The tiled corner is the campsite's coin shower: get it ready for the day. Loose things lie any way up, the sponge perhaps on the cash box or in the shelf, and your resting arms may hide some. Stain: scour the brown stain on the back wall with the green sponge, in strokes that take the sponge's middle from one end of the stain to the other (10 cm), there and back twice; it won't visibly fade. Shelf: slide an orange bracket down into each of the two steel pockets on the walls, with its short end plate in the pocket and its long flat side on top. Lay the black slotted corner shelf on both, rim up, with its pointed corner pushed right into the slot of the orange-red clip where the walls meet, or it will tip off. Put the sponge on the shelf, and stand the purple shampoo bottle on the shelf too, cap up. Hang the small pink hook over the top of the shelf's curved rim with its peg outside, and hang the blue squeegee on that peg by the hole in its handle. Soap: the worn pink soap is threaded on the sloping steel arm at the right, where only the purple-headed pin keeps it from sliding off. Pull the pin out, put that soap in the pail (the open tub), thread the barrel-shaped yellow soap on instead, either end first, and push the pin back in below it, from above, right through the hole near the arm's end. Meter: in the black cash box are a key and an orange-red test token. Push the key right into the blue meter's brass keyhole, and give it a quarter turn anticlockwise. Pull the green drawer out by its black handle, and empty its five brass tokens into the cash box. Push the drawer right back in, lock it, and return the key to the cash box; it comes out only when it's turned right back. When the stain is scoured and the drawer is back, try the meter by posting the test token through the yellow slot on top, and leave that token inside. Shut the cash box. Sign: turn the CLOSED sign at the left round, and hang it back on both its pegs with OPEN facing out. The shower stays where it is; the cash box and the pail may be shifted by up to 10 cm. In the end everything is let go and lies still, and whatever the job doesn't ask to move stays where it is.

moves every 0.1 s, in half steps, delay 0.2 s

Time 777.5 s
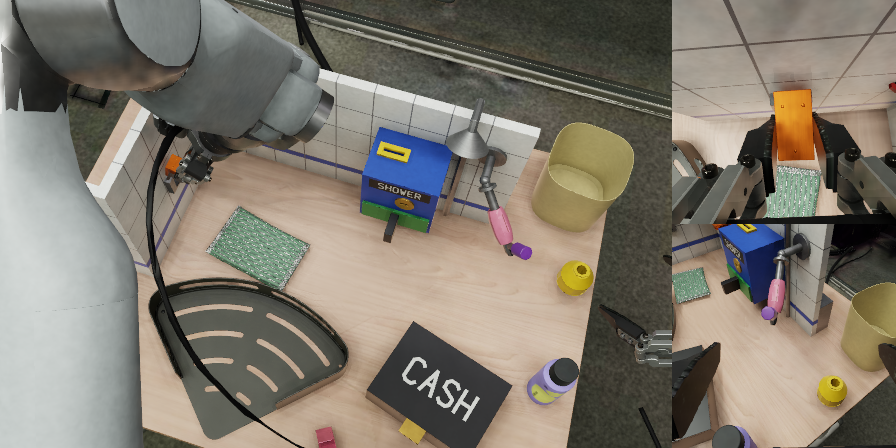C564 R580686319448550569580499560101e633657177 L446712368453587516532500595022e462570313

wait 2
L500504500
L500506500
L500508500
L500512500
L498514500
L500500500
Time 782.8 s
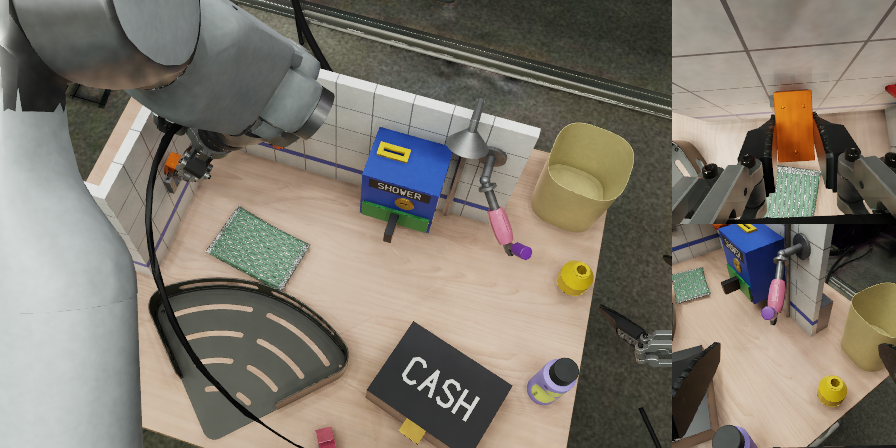C564 R580686319448550569580499560101e633657177 L446710368453587516532500595022e462569313

L498494500
hold
hold
L498504500
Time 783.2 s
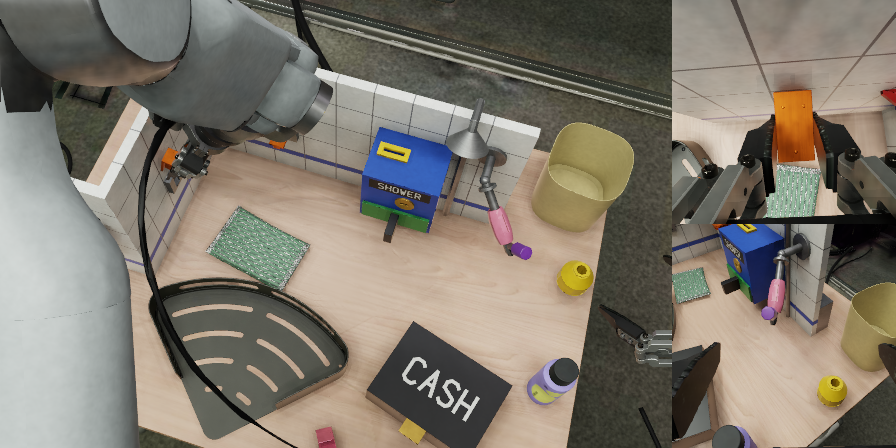C564 R580686319448550569580499560101e633657177 L446708367453587516532500595022e461566311

L498510500
L498510500
L498512500
L498514500
L498512500
L498512500
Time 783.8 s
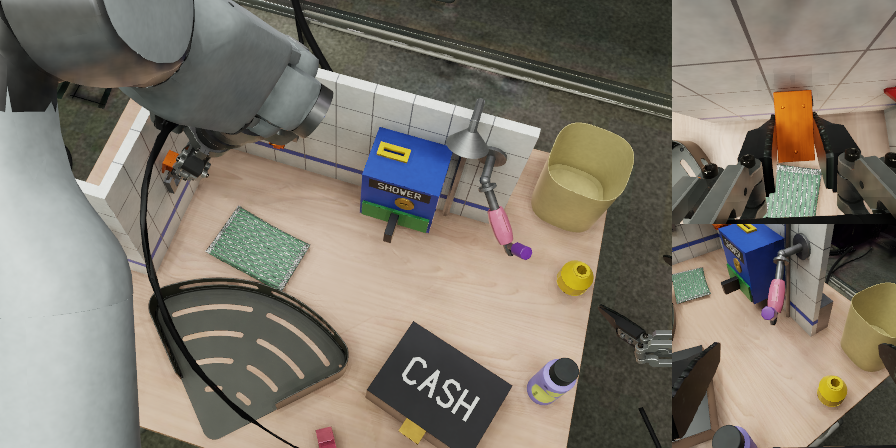C564 R580686319448550569580499560101e633657177 L446710367453587516532500595022e461568312

L498514500
L498512500
L498512500
L498514500
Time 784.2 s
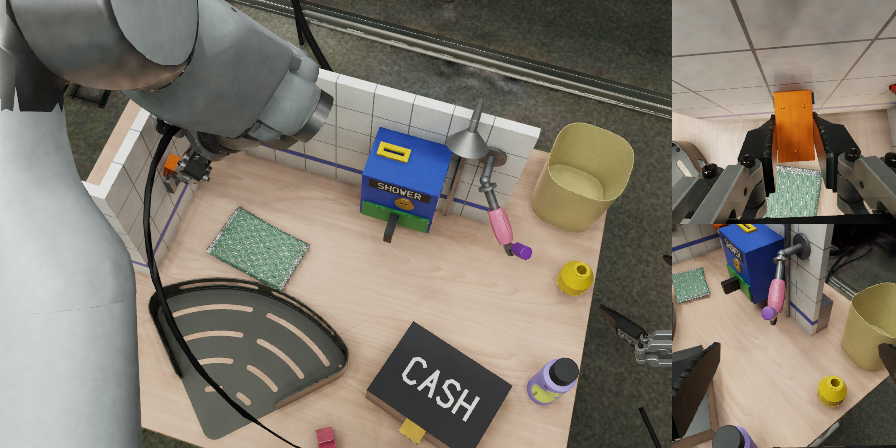C564 R580686319448550569580499560101e633657177 L446712367453587516532500595022e461569313

L498512500
L498512500
L500500500
L500500500
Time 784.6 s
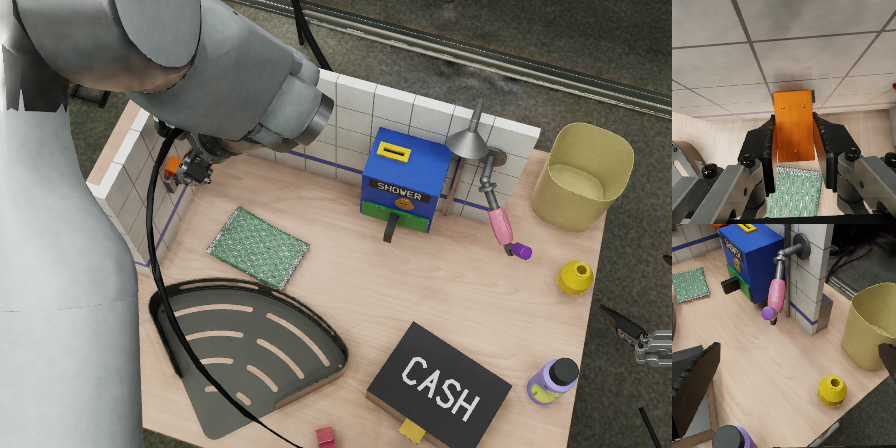C564 R580686319448550569580499560101e633657177 L446713367453587516532500595022e461570314

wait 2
L500504500
L500506500
L500510500
L500512500
L500500500
L500500500
hold
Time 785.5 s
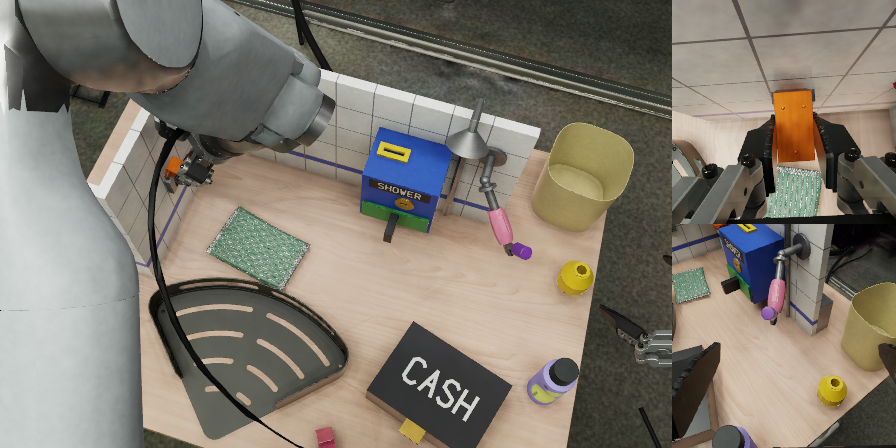C564 R580686319448550569580499560101e633657177 L446713367453587516532500595022e462571314

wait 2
L500492500
L500484500
L500480502
L500478504
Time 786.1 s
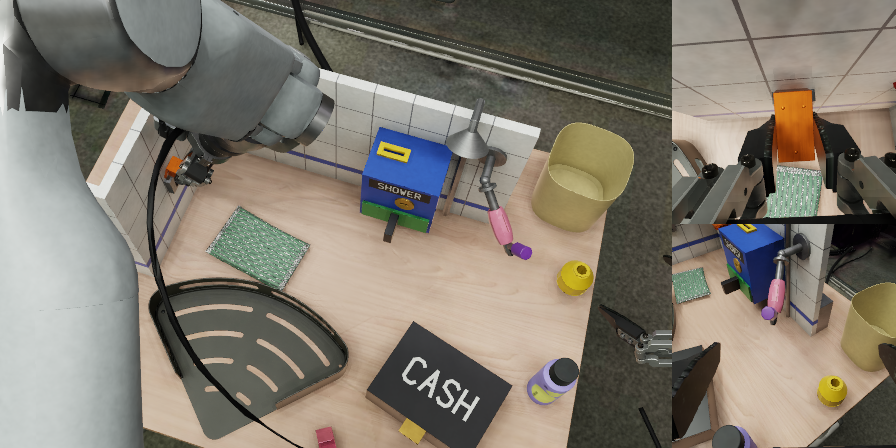C564 R580686319448550569580499560101e633657177 L446712367453587516532500595022e461570313

L500478504
L500478504
L500486502
L500492502
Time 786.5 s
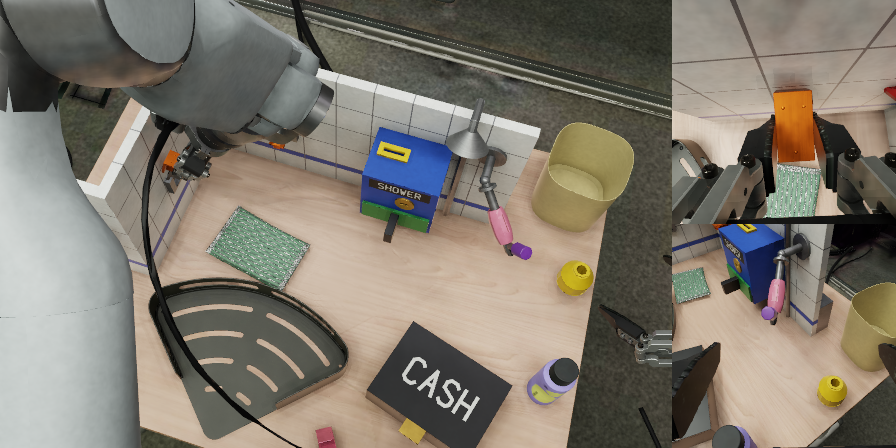C564 R580686319448550569580499560101e633657177 L446708367453587515532500595022e461567312

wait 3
L500504502
L500510502
L500510502
L500512502
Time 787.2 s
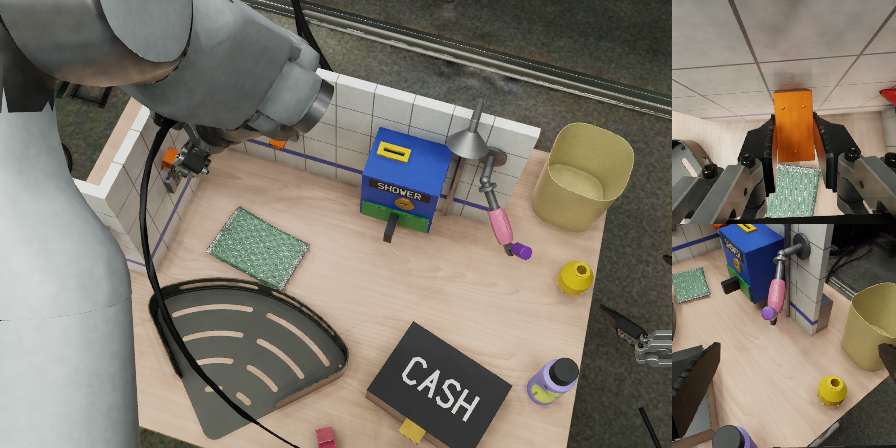C564 R580686319448550569580499560101e633657177 L446708367453587516532500595022e461567312

L500516500
L500512500
L500514500
L500516500
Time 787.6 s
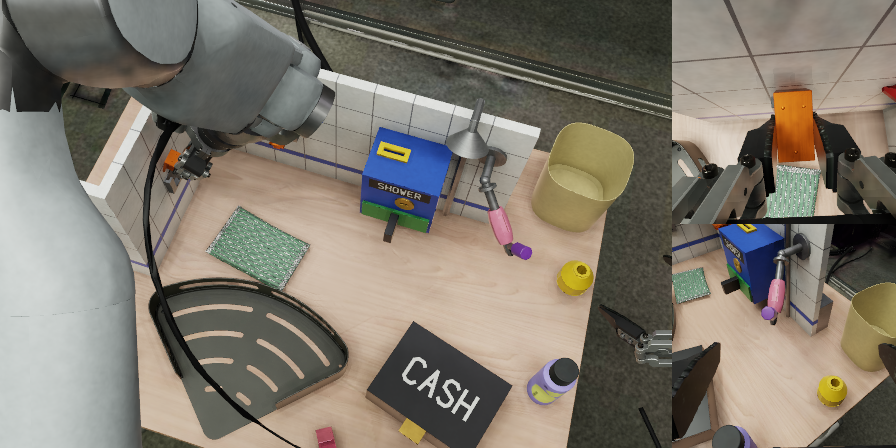C564 R580686319448550569580499560101e633657177 L446710367453587516532500595022e462568312

L500514500
L500514500
L500516500
L500512498
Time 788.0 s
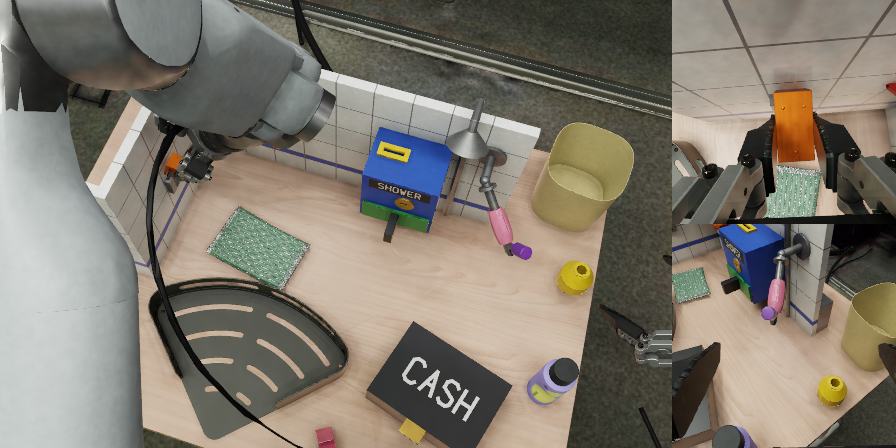C564 R580686319448550569580499560101e633657177 L446712368453587516532500595022e462570313

L500514498
L500516498
L500500500
hold
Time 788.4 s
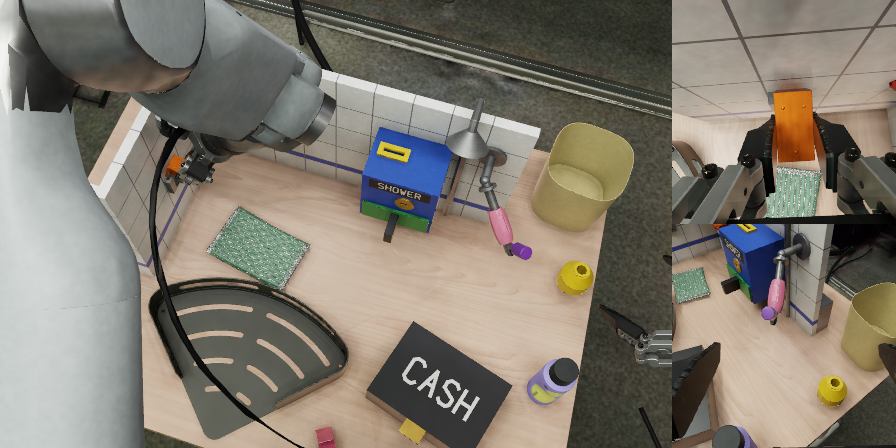C564 R580686319448550569580499560101e633657177 L446713368453586516532500595022e462571314

hold
hold
hold
L500504500
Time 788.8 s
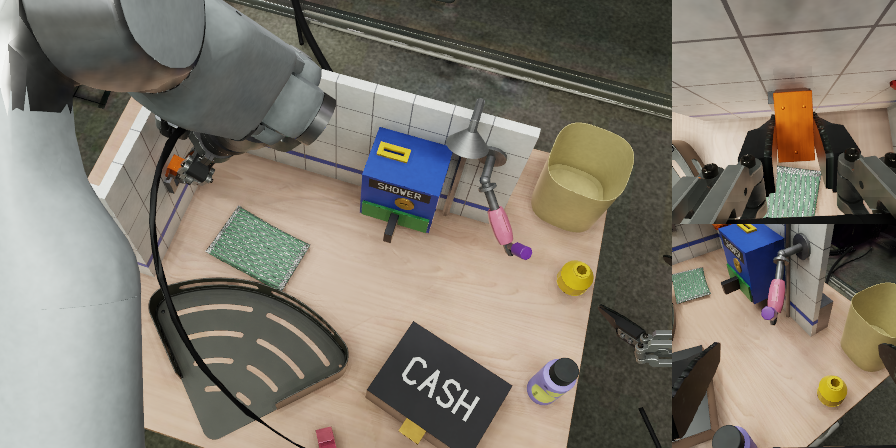C564 R580686319448550569580499560101e633657177 L447713368453587516532500595022e462571314

L500508500
L500510500
L500512500
L500500500
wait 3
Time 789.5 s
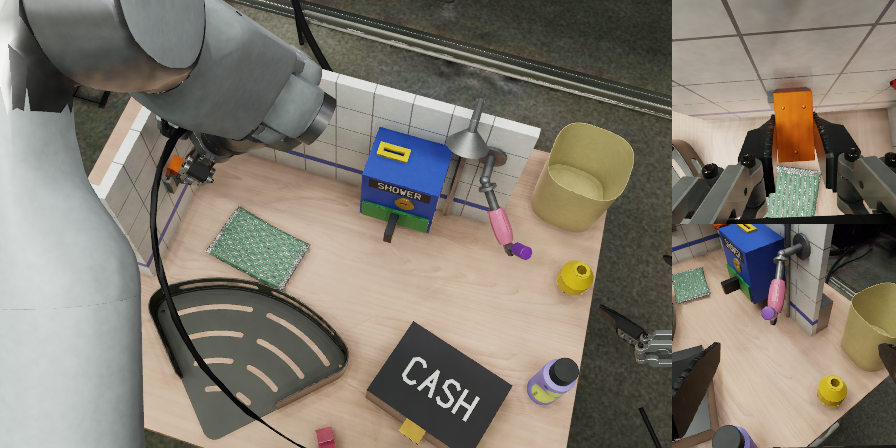C564 R580686319448550569580499560101e633657177 L447714368453587516532500595022e462571314

hold
L500496498500500500507
L500490498
L498488500
L496488500
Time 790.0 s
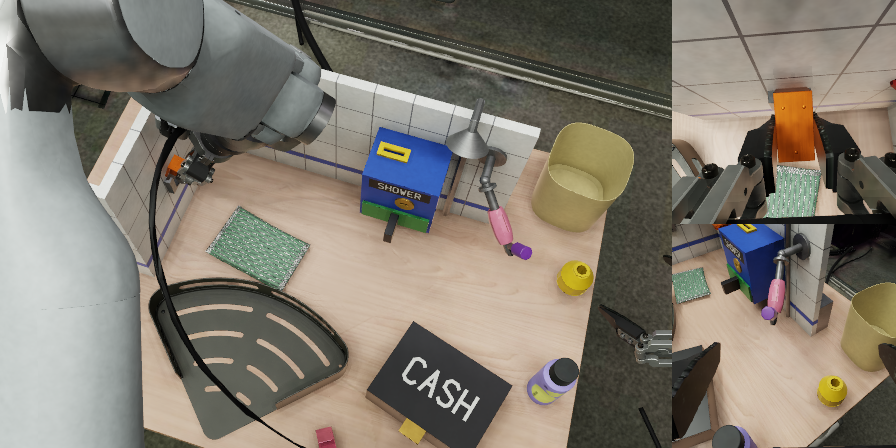C564 R580686319448550569580499560101e633657177 L446713368453587516532500595022e462570314

L496488500
L496490500
L494492501
L494494503
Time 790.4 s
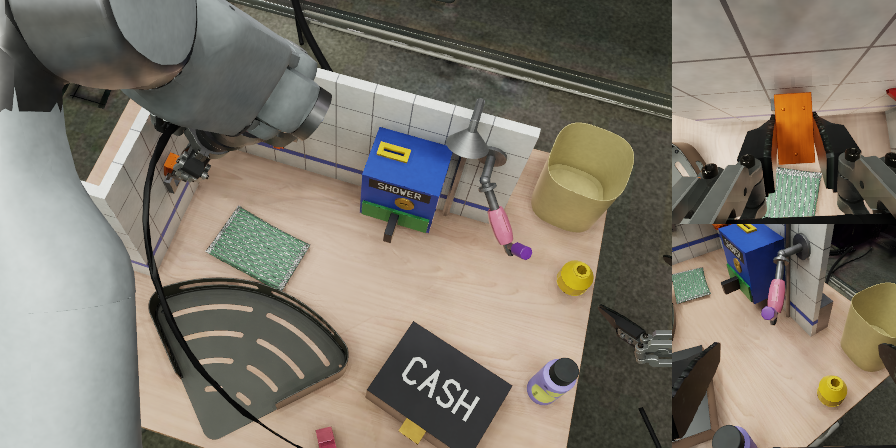C564 R580686319448550569580499560101e633657177 L445711368453587516532500595022e461569313

L492496503
L494498501
L492498503
L490498503
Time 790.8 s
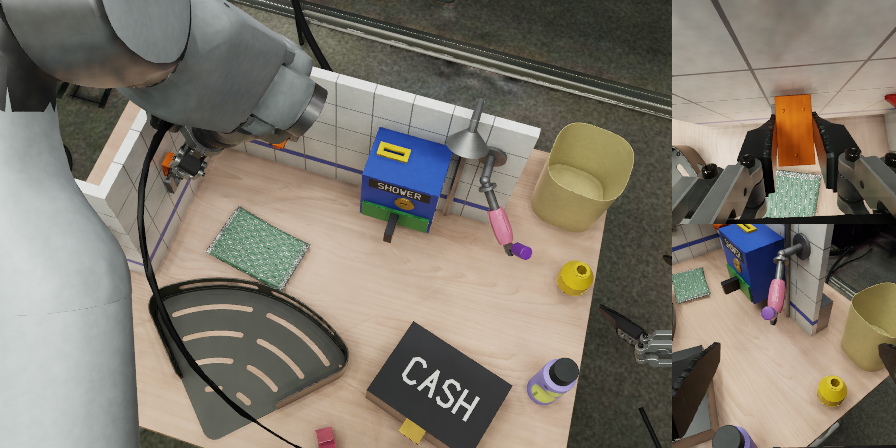C564 R580686319448550569580499560101e633657177 L445710368453587516532500595022e460568312

L488498503
L490500501
L490500501
L488500503
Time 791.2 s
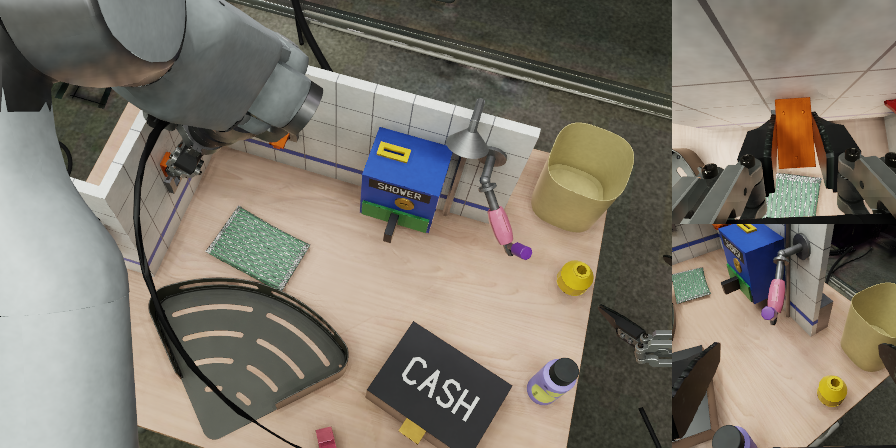C564 R580686319448550569580499560101e633657177 L444710368453587516532500595022e460568312

L488500503
L500500500500500500500
hold
hold
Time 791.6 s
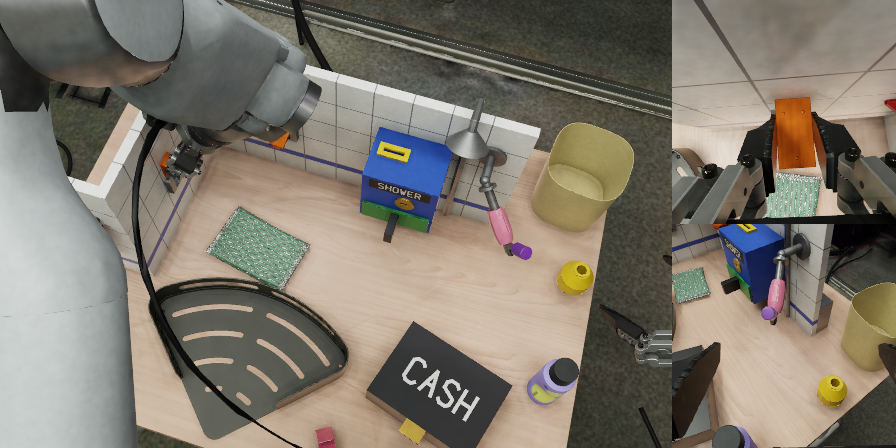C564 R580686319448550569580499560101e633657177 L444710368454587516532500595022e460568312

hold
L502500498500500500490
L504500498
L506498497
L509498495
L510498497
L510500497
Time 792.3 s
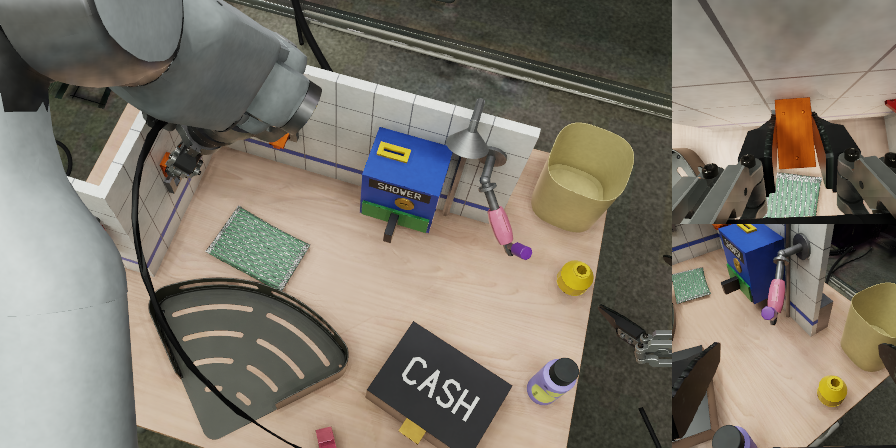C564 R580686319448550569580499560101e633657177 L444710368454587516532500595022e460568312

L508500499
L508500499
L510502499
L510502499
L510502497
L510500499
L508500499
L508502497
L510502497
L510500499
L508500499
L508502499
L510502497
L510502497
L508500499
L508500499
L510502497
L510502497
L508500499
L508500499
L510502499
L510502499
L510502497
L512502499
L514502498498498498490
L514506496
L512510499
L512512499
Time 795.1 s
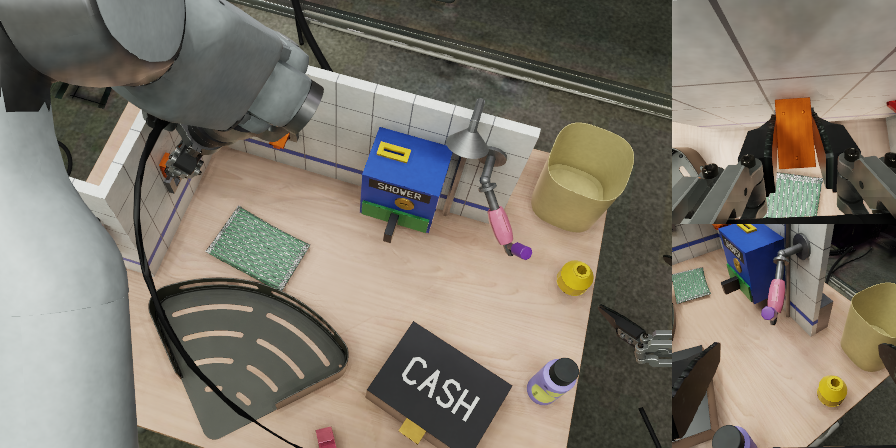C564 R580686319448550569580499560101e633657177 L444710368453587515531500595022e460568312

L512512501
L512514499
L512516499
L510512497
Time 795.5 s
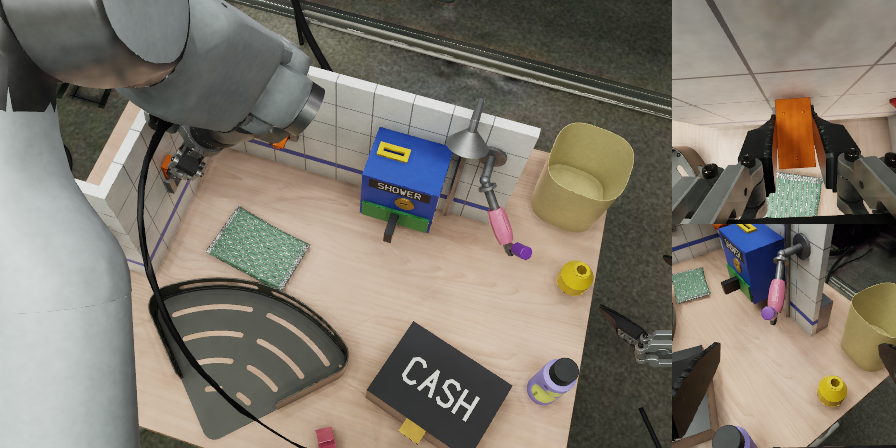C564 R580686319448550569580499560101e633657177 L444711368453587515531500595022e460569313

L510512497
L510516499
L510518499
L510516497
